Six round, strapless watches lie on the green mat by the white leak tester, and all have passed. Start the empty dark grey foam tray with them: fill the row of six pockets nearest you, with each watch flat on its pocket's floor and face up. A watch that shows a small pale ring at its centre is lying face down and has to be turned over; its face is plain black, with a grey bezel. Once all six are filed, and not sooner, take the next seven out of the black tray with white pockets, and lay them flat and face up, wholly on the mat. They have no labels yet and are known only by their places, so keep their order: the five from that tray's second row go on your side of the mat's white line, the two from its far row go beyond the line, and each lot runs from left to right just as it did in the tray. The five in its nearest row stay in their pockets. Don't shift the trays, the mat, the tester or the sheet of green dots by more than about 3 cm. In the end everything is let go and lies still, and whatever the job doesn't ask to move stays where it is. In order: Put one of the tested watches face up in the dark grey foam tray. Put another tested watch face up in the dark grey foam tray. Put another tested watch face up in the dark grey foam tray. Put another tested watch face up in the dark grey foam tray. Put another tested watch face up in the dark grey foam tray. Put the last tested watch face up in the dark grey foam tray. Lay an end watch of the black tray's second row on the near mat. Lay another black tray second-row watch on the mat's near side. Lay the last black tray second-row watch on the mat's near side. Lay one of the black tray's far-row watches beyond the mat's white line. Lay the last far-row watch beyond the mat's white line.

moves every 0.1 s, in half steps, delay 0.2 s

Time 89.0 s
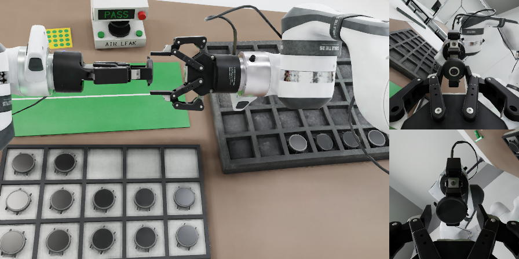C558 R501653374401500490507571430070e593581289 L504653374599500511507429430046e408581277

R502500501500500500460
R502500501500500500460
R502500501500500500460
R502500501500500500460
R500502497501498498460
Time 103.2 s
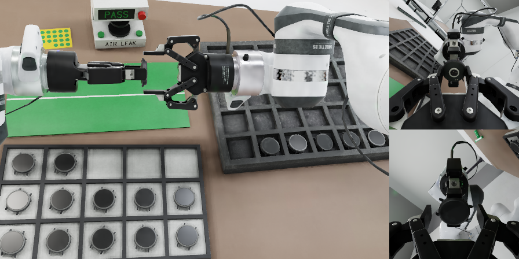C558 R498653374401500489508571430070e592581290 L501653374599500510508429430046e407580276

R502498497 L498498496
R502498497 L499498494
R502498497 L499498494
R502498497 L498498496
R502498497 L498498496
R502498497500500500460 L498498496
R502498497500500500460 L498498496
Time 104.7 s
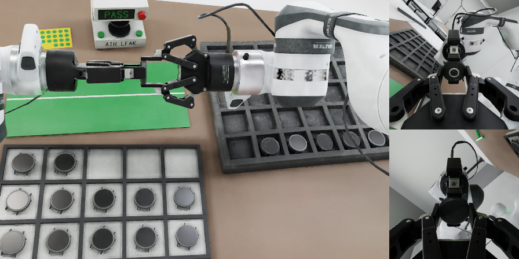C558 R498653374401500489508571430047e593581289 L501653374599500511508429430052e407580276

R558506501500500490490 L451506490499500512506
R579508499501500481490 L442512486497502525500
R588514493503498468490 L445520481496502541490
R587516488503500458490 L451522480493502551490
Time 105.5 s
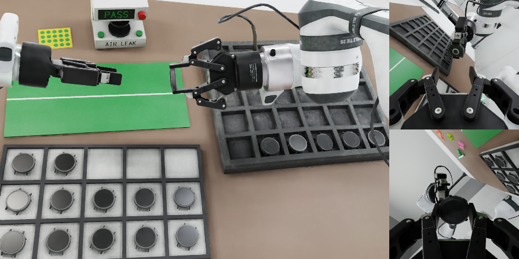C558 R515658375404526490526569432046e596577282 L488656371595529510527434430060e404576264

R573538480502502448490 L474544472491498557500
R573540480502502448490 L474546474493498559500
R571544479501502447490 L475548473493498559500
R568544480501502447490 L475548473493498559500
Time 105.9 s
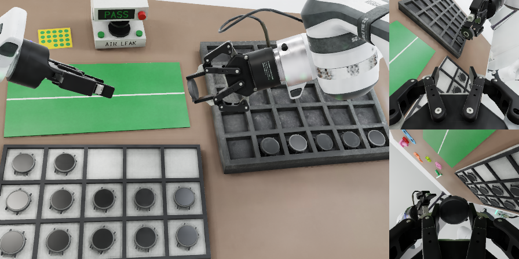C558 R526664373415552492544562435046e598575273 L483662366583555508545442432060e403575257

R563544481504502446490 L475550473494496557500
R561546479504502446490 L475550473496496558500
R561548479504502446490 L476552471497496557500
R561548479504502446490 L477552469497496557500
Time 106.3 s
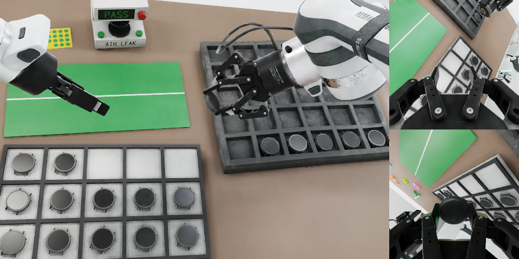C558 R536671371432573493559549436046e598573268 L479669361563577505560455433060e404574253

R560550481504502446490 L476556468497496557500
R559550483505502447490 L474558467497496557500
R556552483505502447490 L474564464499498558500
R556554483505502447490 L472568463498498555500
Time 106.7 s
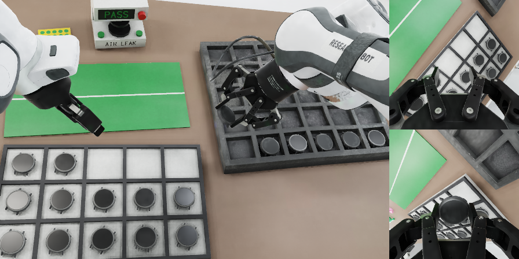C558 R545679368455589495571532437046e598573265 L476677354538592503570473434060e405574251

R553556484505504447490 L473572462498498552500
R551556487507504449490 L477572464495498548500
R537540492505504465490 L484556481496496534500
R531542495505502469490 L491550489497496522500
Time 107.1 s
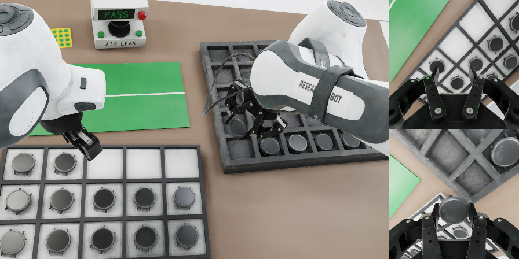C558 R553688366481598497577514438046e597573264 L471686345512599502575493434060e407574250

R532544500504502471490 L491546496498498516500
R528542505504502473490 L490542498498498513500
R517544507501504481490 L497532505500498510500
R512542511501504488490 L502522511500498507500
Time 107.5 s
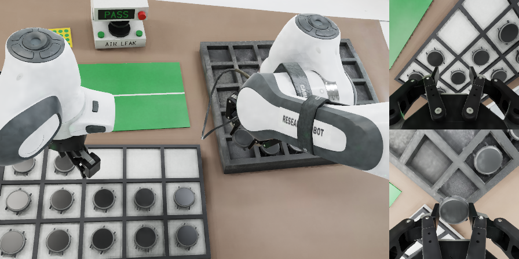C558 R557693364495600500578504438046e596573264 L469692341503600500575498434060e408574251

R511540512500504493490 L507514517501498506500
R510536514499502494490 L509512519
R508530513 L509512519
R508528513 L509512519
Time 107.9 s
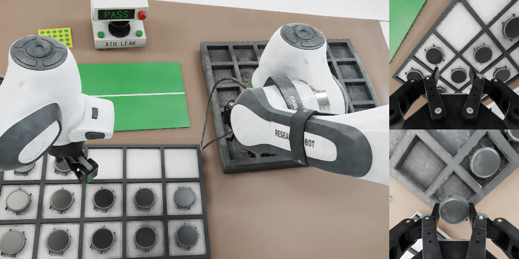C558 R557698363498600500578501438046e595573266 L468693340502600500575499434060e408574252

R507528515 L512510518
R508530513 L512506518
R506526512 L510502514
R506520512 L506498509
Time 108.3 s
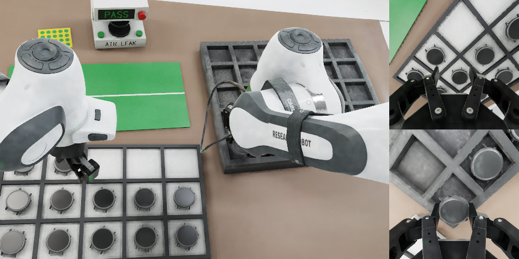C558 R557700363498600500578501438046e595574268 L469695341500600500576501435060e409575253

R506514512 L502498504
R506512512502504494490
R506510512502504494490 L498496496
R505510511 L498496496
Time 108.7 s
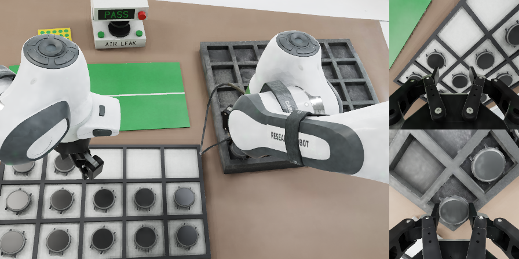C558 R558702364499600500578501438046e595574269 L470695343500600500576500435060e409575256

R501508508 L498496496
R500504507 L496496495
R498500506 L496496495
R498496506 L495496497
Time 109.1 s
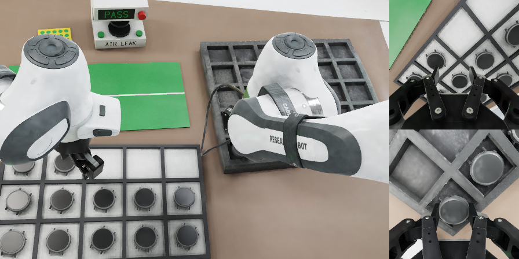C558 R558703364501600500577499437046e594574270 L470695343500600500576500435060e409575256

R497494505 L495496497
R498496503 L495496497
L495496497
L495496497
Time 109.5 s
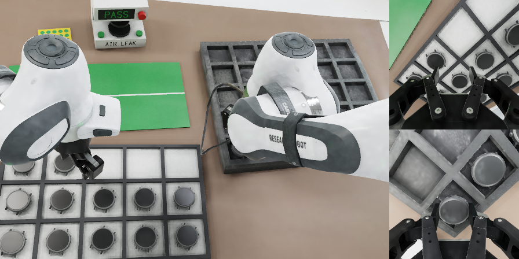C558 R558703365501600501577500437046e594574271 L470695343500600500576500435060e409575256

L496496495
L496498495
L496500495
L496502495
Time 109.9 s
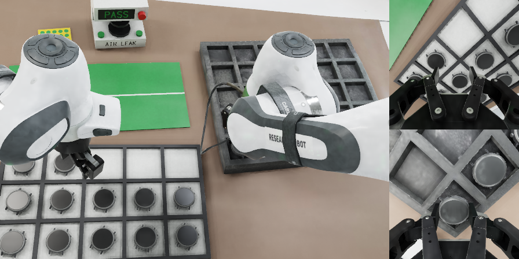C558 R558703365501600501577500437046e594574271 L470695343500600501576500435060e409575255

L496502495
L498502496
hold
hold
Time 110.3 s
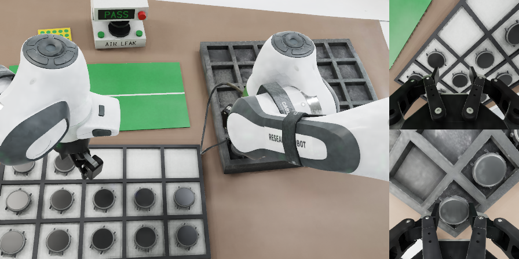C558 R558703365501600500577500437046e594574271 L469695343500600500576500435060e409575255

hold
hold
R500498500500498500514
R500498500500498500514
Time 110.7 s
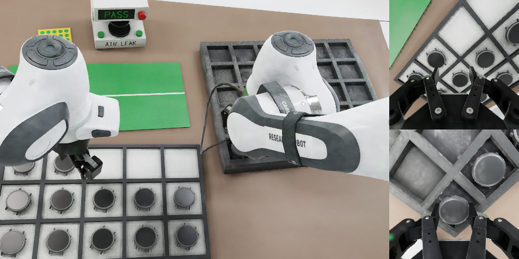C558 R558703365501600500577499437046e594574271 L469695342500600500576501435060e409575255

R500498500500500500514
R500498500499500502510
R501482498
R501466498
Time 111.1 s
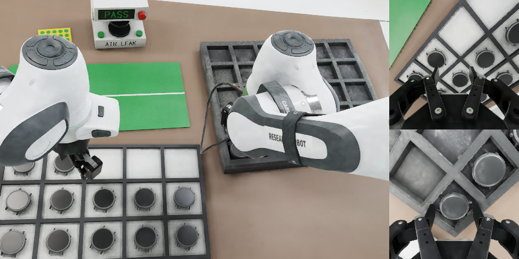C558 R558703365501600500577499437060e594574271 L469695342500600500576501435060e409575255

R498452496502488501500
R499440492502478501500
R495438482500462503500
R491442474500452503500
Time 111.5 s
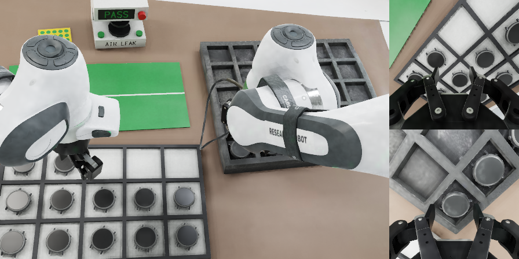C558 R558699366502600499579498439060e594574269 L469695342500600500576501435060e409575255

R484448467502446504500
R479456461501444506500
R475462456501444506500
R474468450499444504500
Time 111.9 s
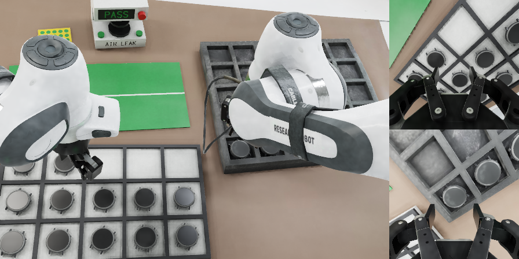C558 R557692364503600500592498461060e595573265 L469695342500600500576501435060e409575255

R475474446498444506500
R474478443498444506500
R474482440500444507500
R475486438500444507500
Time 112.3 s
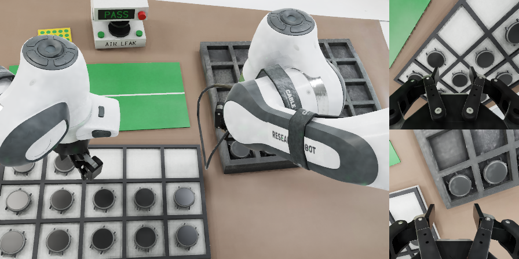C558 R553688360503600500599497489060e596573261 L469695342500600500576501435060e409575255

R475488438500444507500
R476492437500444507500
R475494438500444507500
R475498438500444507500
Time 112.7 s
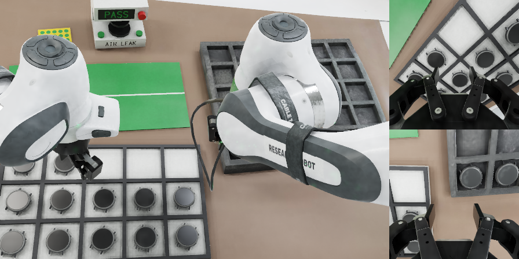C558 R549686355503600500598497517060e596572257 L469695342500600500576501435060e409575255

R474502440500446507500
R475504441500446507500
R476510444499444509500
R475512448499446509500
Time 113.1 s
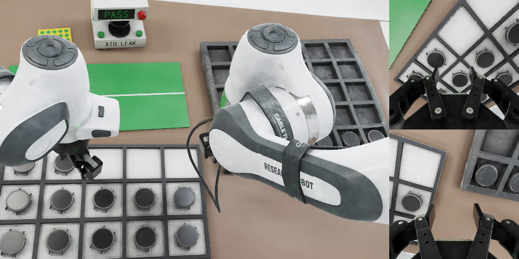C558 R544686349504600500590497544060e597572254 L469695342500600500576501435060e409575255

R483510458501460508500
R484512467501466508500
R486512471503470510500
R488512475503472510500
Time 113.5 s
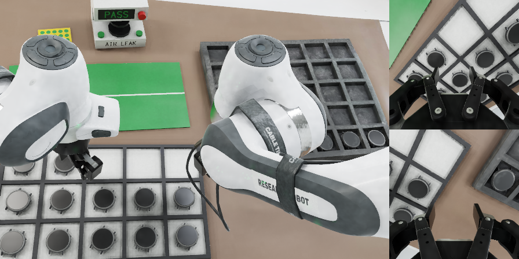C558 R541688344504600499578497563060e597572253 L469695342500600500576501435060e409575255

R490514476503476510500
R489516478501480508500
R489516480501484508500
R488518482501486508500
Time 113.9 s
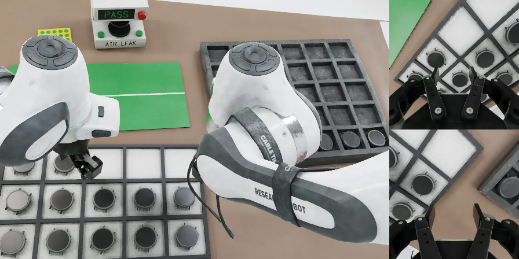C558 R540690342504600499569498572060e597572253 L469695342500600500576501435060e409575255

R492516484503490510500
R492514487501492508500
R495510489501494508500
R495508489501496508500
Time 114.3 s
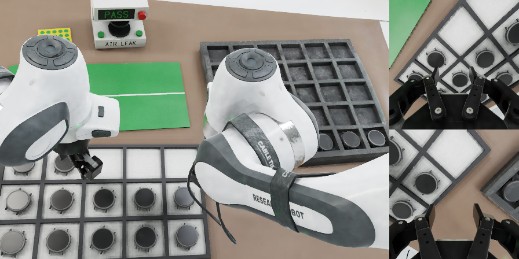C558 R539691341504600500566498575060e597572253 L469695342500600500576501435060e409575255

R495508489501496508500
R495508489501498508500
R497506490500498507500
R500502493501498506500
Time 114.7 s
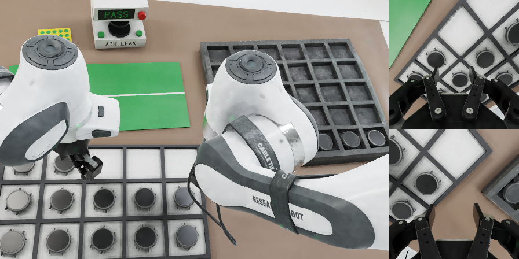C558 R538692341502600500565498576060e597572253 L469695342500600500576501435060e409575255

R503496495
R504494498
R502492497
R501494498
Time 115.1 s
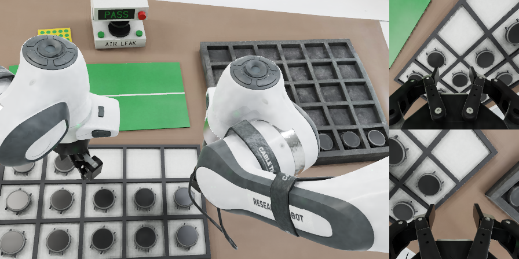C558 R538693340500600500565500576060e598572252 L469695342500600500576501435060e409575255

hold
hold
hold
hold
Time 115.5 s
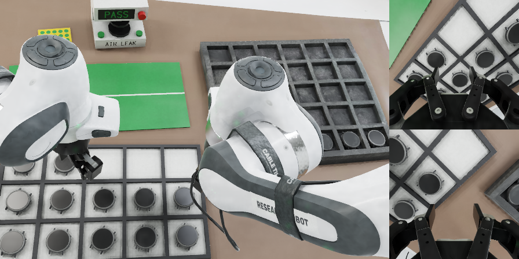C558 R538692340500600501565500576060e598572251 L469695342500600500576501435060e409575255

hold
R486504495 L495500487
R472506488 L488498472
R450514477 L476500447
R430524468 L463502425
R430542470 L458514424
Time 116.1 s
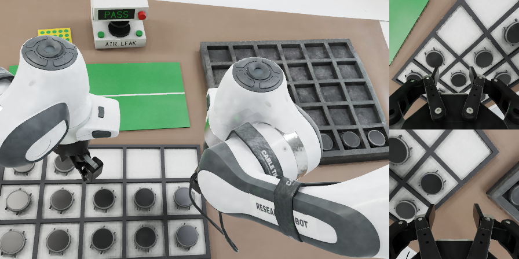C558 R536692338499600501564500577060e598572251 L469695340500600499577499436060e409575252

R436558477498506499500 L458524431
R458568490498506499500 L467538457504504501500
R474574499498506499500 L477550477504504501500
R484566506498506499500 L485550490
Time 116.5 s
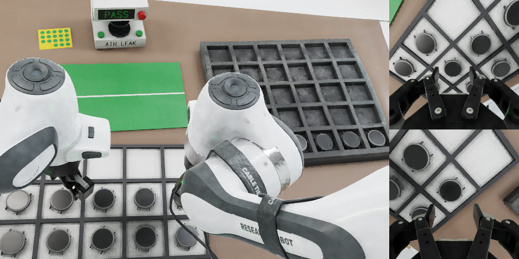C558 R528696333499600501563500577060e596572253 L465698331500600500577500437060e407574246

R488556506 L493548495
R488542506 L500542497
R491534506 L503538500
R491524506 L504532501
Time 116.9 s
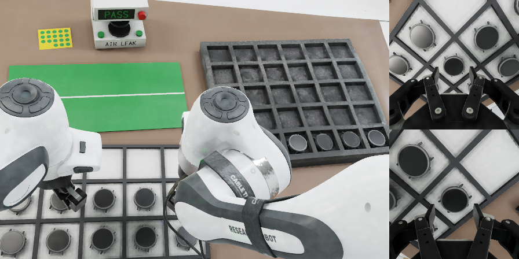C558 R527704333498600500564501577060e593573258 L463703329500600501578501437060e407574245

R491518506 L504524501
R491514506 L503520502
R491512506 L502518501
R491512506 L502516501
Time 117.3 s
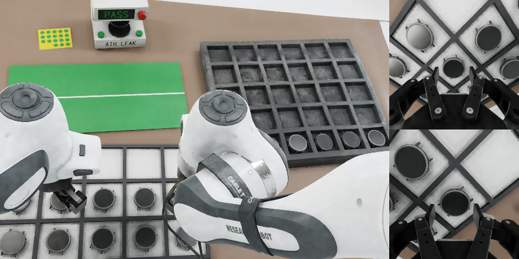C558 R527705333498600500564501576060e592573260 L463705329501600501578500437060e407574247

R493512507 L502516501
R497510508 L502516501
R499506509 L500512503
R499500509498500499460 L497508505499504502460
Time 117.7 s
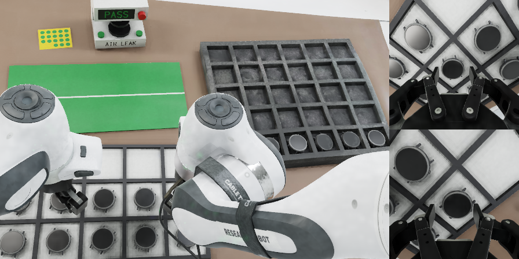C558 R526707333499600500565500576060e591573261 L464706329501600501577500436060e408574248

R497496508500500500460 L495502507500502500460
R497496505500500500460 L495498507500500500460
R497498500498498499460 L499496504500502500460
R500488497498498499460 L500486503500502500460
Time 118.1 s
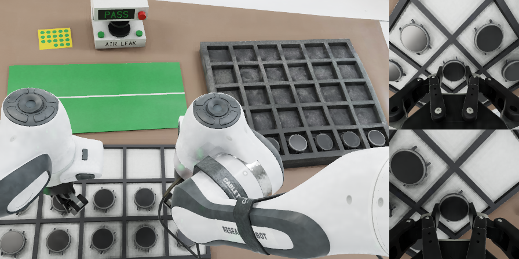C558 R526707334499600501566500575046e591573262 L464707329500600500576500436046e408574249

R501478498498500499460 L502476501500502500460
R502464497 L502460501
R505452496 L500446500
R507446493 L498440496
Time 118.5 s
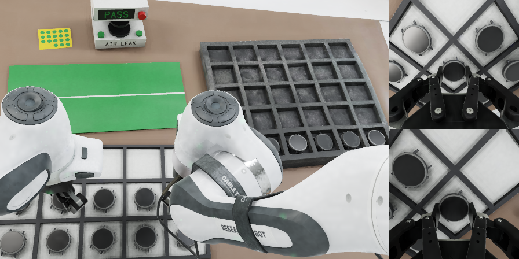C558 R525706335499600500565500576046e591573262 L464707330500600501576500435046e408574249

R510444490 L495438494
R511454488 L491450491
R512466486 L491462489
R512478486 L492472487
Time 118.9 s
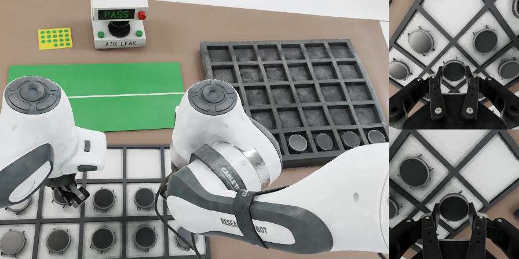C558 R525701336500600500565499576046e592573260 L465701331499600501575501434046e408574247

R510484485 L492478487
R510486485 L494480488
R509486487 L494480488
R508488489 L495482489
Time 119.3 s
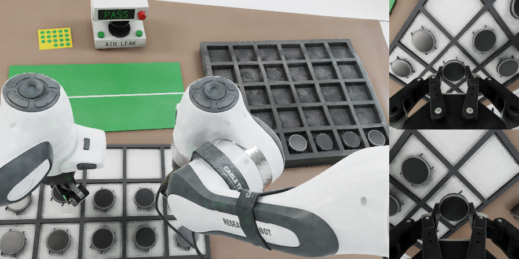C558 R525700335501600500565499576046e593573258 L464700331499600501575502434046e407574245

R507494490 L499484492
R506500492 L500490493
R506504495 L502498494
R502504497 L502504494
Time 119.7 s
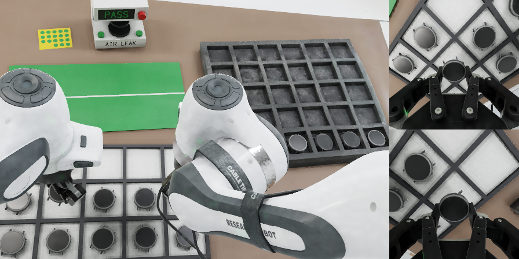C558 R526698334500600500566500575046e594573257 L463697330500600501576501435046e406574243

R499504502 L502508494
R498502503 L501508496
R495502504 L500508497
R495502504 L500506500
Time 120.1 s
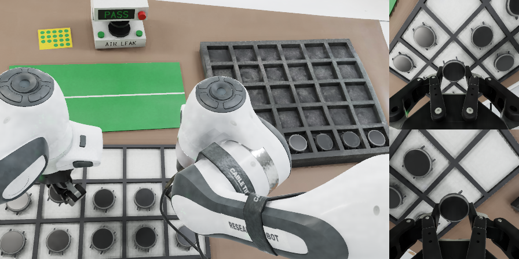C558 R527698333500600500566500575046e594573256 L464697329500600500576500435046e406574242

R494502501 L500504503
R494502501 L502502504
R495502504 L504502505
R496502502 L504502505
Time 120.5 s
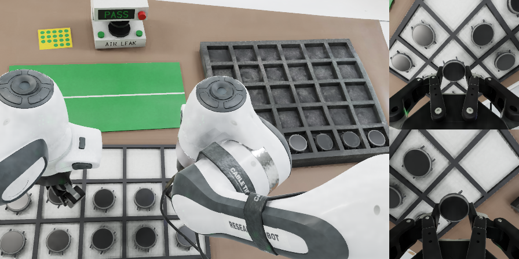C558 R527698333500600500565500576046e594573256 L463698329500600500576500435046e406574242

R498502503 L502502504
hold
hold
hold
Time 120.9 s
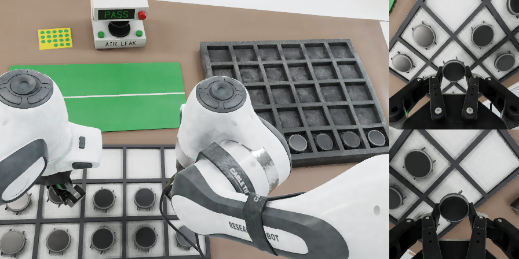C558 R526698334500600500565500576046e594573256 L463698329500600501576500435046e406574242

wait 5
R497488508 L501486506
R495472514 L499472512
R491458540 L497458535
R487448564 L494448557
R490454559 L494452554
R490466574 L489462568
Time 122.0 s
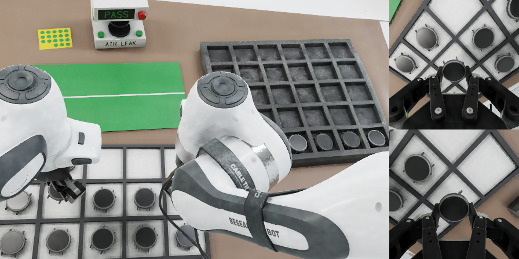C558 R525694337498600501566500575046e594573257 L464695332501600502576500436046e406574243

R489480585497496493490 L485476580
R489488600497496493490 L483484593498502506490
R494494579496496492490 L486492576495504507490
R493500583496498492490 L488498580495504507490
